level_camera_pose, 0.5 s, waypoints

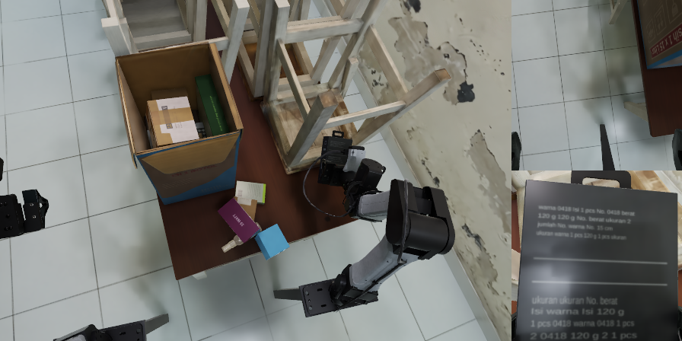R 368 886 400, -7 59 80, 100 9 2, 92. L -375 578 143, -10 89 45, 98 0 20, 98. Camera 1082, 10 92 38, 99 -11 0
R592721350493559580600509502092 L406645286490589545598500520098

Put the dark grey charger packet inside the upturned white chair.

R592719370467526591594507532087
